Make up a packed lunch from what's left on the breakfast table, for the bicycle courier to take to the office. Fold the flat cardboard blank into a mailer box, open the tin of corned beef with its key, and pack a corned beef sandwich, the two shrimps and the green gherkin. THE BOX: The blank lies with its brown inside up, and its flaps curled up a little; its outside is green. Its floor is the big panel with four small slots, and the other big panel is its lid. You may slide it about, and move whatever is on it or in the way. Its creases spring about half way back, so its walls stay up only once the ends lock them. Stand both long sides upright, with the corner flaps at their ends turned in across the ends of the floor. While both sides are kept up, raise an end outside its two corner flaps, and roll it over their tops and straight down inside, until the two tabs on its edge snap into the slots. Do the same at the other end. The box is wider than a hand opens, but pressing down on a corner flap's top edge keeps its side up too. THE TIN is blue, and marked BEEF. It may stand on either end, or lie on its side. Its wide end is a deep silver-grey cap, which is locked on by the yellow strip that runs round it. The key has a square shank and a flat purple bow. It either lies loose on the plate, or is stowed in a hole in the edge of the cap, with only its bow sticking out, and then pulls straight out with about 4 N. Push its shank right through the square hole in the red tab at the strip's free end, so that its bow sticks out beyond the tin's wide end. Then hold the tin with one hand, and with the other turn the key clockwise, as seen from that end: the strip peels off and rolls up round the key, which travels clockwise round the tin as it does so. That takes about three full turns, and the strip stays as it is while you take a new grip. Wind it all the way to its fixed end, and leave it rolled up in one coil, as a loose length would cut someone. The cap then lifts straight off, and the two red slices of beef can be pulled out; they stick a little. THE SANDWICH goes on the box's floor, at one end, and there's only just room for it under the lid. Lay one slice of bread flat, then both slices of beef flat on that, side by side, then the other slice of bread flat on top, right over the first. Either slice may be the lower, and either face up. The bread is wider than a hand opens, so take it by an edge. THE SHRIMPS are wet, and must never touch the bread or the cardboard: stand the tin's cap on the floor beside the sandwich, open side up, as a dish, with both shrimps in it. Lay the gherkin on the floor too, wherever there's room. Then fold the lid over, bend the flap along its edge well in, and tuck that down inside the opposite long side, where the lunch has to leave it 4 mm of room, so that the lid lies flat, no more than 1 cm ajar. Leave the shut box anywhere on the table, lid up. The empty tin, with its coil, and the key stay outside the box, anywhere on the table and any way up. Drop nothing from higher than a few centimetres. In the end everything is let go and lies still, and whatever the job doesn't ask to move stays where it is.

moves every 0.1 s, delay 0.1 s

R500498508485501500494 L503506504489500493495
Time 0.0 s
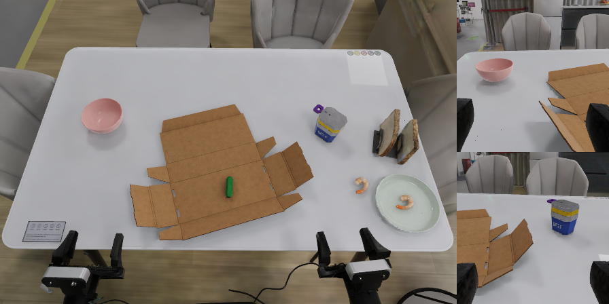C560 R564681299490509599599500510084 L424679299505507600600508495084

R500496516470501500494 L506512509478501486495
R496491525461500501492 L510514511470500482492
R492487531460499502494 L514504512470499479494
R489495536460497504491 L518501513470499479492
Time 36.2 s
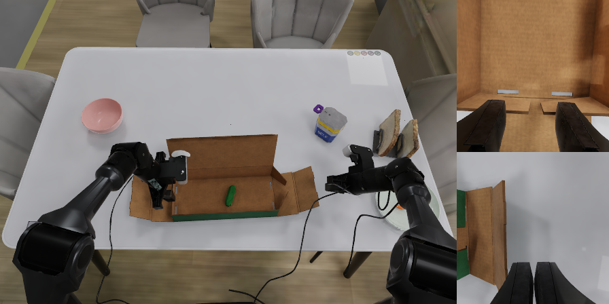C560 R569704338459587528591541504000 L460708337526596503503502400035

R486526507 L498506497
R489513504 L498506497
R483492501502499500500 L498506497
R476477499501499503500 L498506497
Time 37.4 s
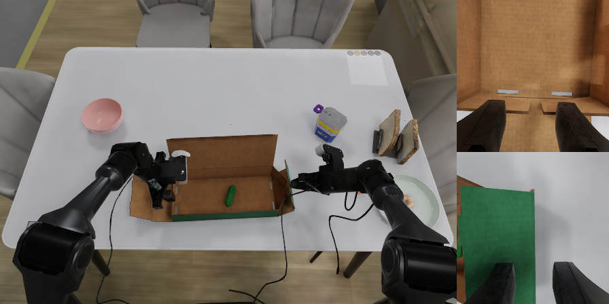C560 R548703339446579529583556504030 L460708337526596503503502400035

R490503499503501514517 L498506497
R488508499502500518511 L498506497
R485512497500499521515 L498506497
R483512495500498523511 L498506497
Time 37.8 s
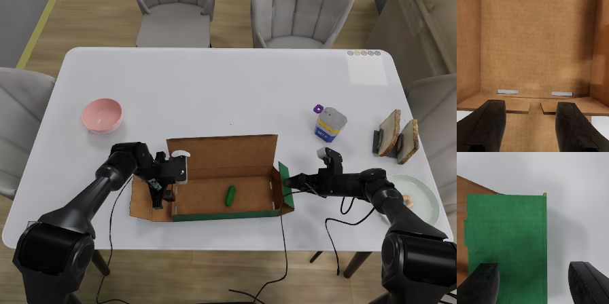C560 R545706339435569533574568503053 L460708337526596503503502400035

R481503495500498520493 L498506497
R479494494500497516488 L498506497
R480491493500497503494 L498506497
R481492492500497493500 L498506497
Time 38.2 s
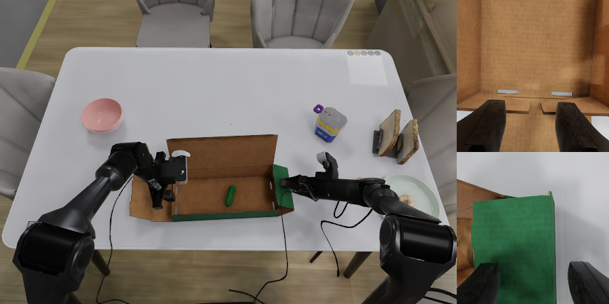C560 R541708340426557534562579502049 L460708337526596503503502400035

R480493491500497485500 L498506497
R482495491500497481500 L498506497
R484497492501498480500 L498506497
R486498493501498479500 L498506497
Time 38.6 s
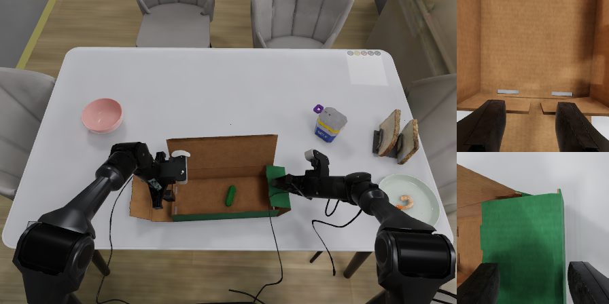C560 R536707340436569535574567502049 L460708337526596503503502400035

R486499494501498479500 L498506497
R487499495501498478500 L498506497
R487500496501498478500 L498506497
R488499497502499478500 L498506496
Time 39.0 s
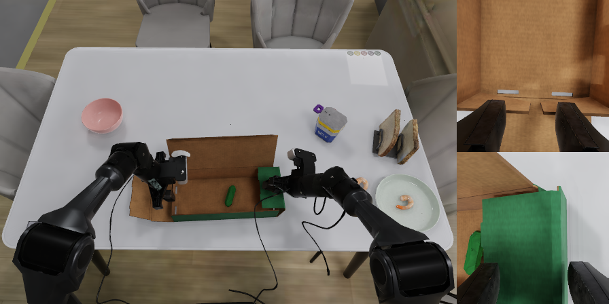C560 R531707339454582534588548503049 L460708337526596503503502400035

R493501500504500477500 L498506497
R498502503505500477500 L498506496
R501503505506500478500 L498506496
R502504507506499477500 L498506496
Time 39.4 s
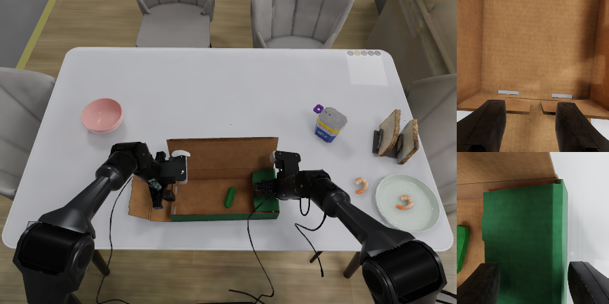C560 R528708336475591532597526503049 L460708337526596503503502400035

R504508507505498485488 L498506496
R506510508505498492488 L498505497
R505511508505497498493 L498505497
R505510508505497502484 L498505497
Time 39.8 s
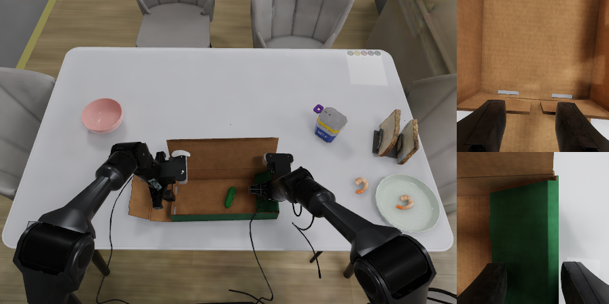C560 R528711336488594532599511502038 L460708337526596502503502400035

R506509508505497504485 L498505496
R505508509506497505493 L498505496
R504507509506497505500 L498505497
R504504509506497498493 L498505497
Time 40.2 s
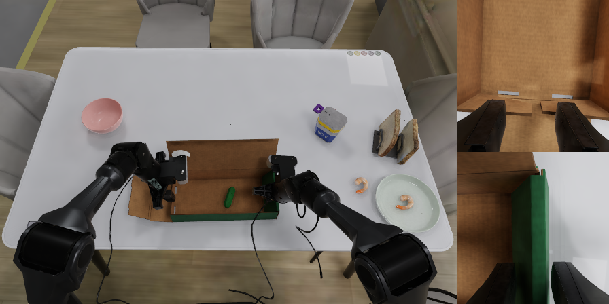C560 R530714336484593532599516502024 L460708337526597502503501400035

R504502508506497490493 L498505497
R504500508506498485491 L498505497
R504499508506497483493 L498505497
R504498508505496488493 L498504497
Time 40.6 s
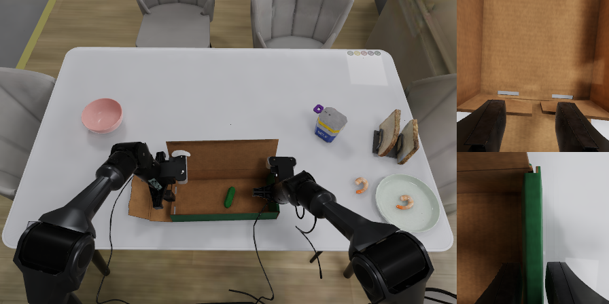C560 R531715336491594533600509501015 L460708337526597502503501400035

R504498508505496493495 L498505496
R503498508505496496489 L498504497
R503498508505496497490 L498504497
R501498509505497498493 L498504496
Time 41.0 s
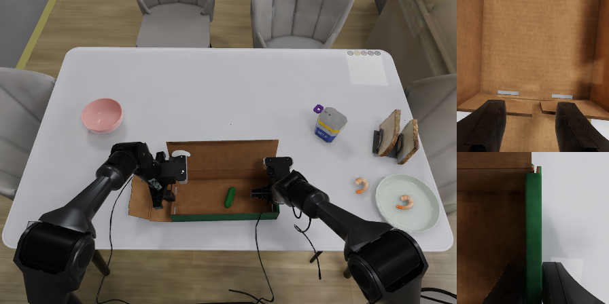C560 R532715336498594533600501502009 L460708337526597502503501400035

R502498509505497498493 L498505497
R501498508505496499493 L498504497
R500498507504496499493 L498504496
R500498506503497500493 L498504496
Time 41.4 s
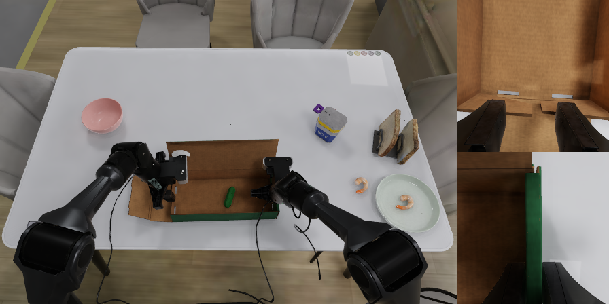C560 R532715336499594534600500503009 L460708337526597502503501400035

R500498506503497500493 L498504497
R500498505503497500493 L498505497
R500498504502498500493 L498504497
R501499503 L498504497
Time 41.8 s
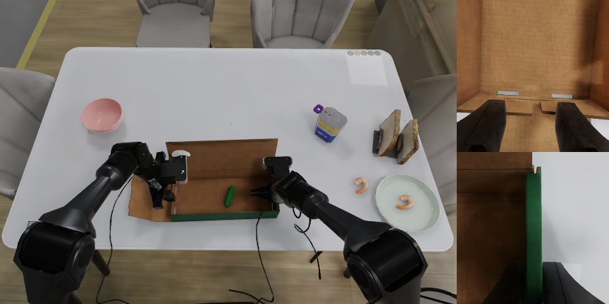C560 R532715337498593536600501504009 L460708337526597502504501400035

R501499502 L498504497
L498504497
L498504497
L498504497
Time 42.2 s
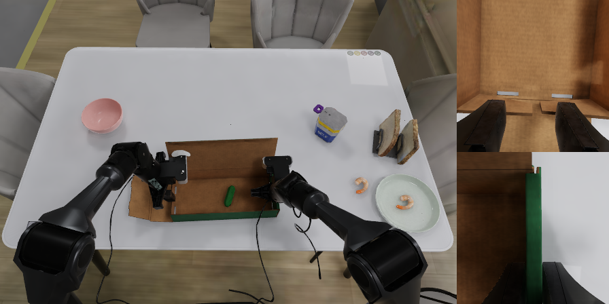C560 R532715338498593536600501504009 L460708337526597502504501400035

L498504497
L497488492
L496472487
L487467477496486496491
L480463474497471492491
R499499498 L474468479498459489489
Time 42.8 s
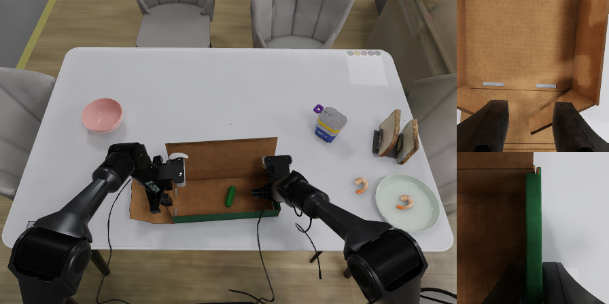C560 R532715338498593537600500507009 L457705331526597497510494401029

R499499498 L472475484498454488493
L471482493497453488491
L470487501497453488494
L468491507497454488492
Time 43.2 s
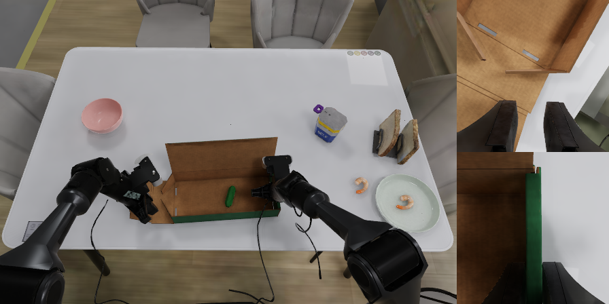C560 R532715338498593537600500507009 L447700323534594504555483418017

L466494511497454488494
L463496515497454488495
L460497518496453488500
L455499520496453488493
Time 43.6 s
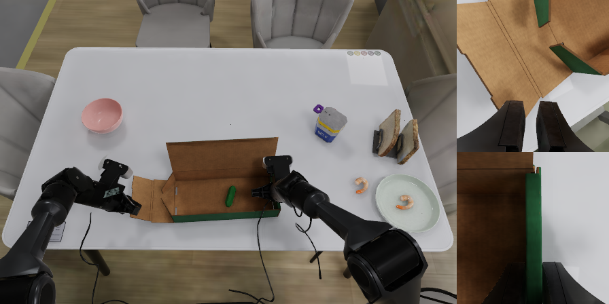C560 R532715338498593536600500505009 L435702323539591515586470458006

L452502520496453488495
L467501516498469491500
L483497512501484495500
L495493508502494498500
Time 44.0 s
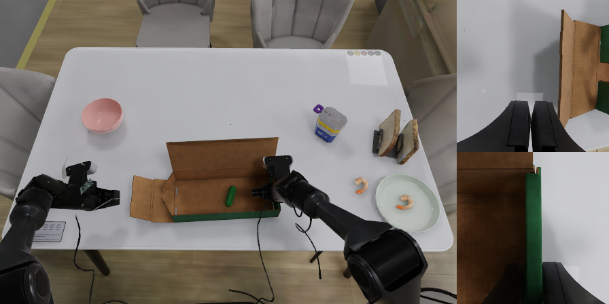C560 R532715338498593536600500505009 L422704327538589526592460501000

L498492507503497499500
L499492507503498499500
L498492507504498499500
L499493507503499500500
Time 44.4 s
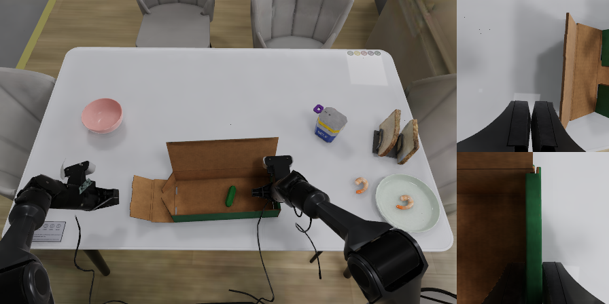C560 R533715338498593536600500505009 L422704327538588527591459503000

L499493506503499500500
L499495504
L499497502
L499497502
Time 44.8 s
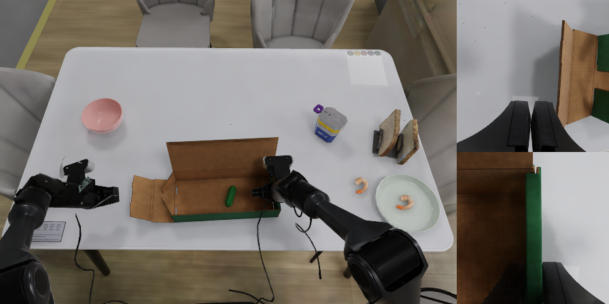C560 R533715338498593536600500505009 L422703328539588529591459503000

L499498501
L499498501
hold
hold
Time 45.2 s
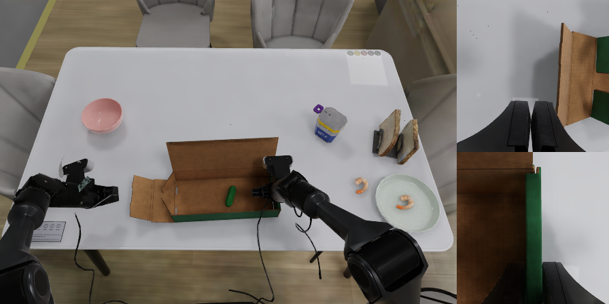C560 R533715338498593536600500505009 L421703329539587529591459503000

hold
L506512503
L512525507
L517536509
L520543508
L519531503
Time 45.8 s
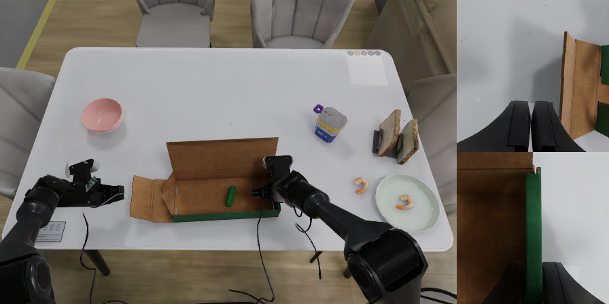C560 R533715338498593536600500505009 L424709332538587532591459504000

L517518499
L524497497498502498500
L531482496497502496500
L538474496497501494500
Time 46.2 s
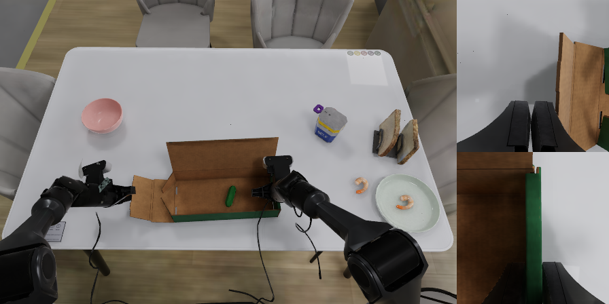C560 R533715338498593536600500505009 L430712334538587532591458504000

L543471496498502493500
L534482495499502492514
L524493495500501491513
L517499495502501490522
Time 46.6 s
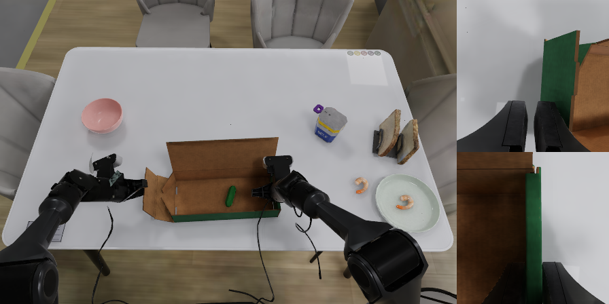C560 R533715338498593536600500505009 L440705335544584532588452505008

L516502494502501489515
L514503495503500489521
L513503496503500489515
L515508496502501485517
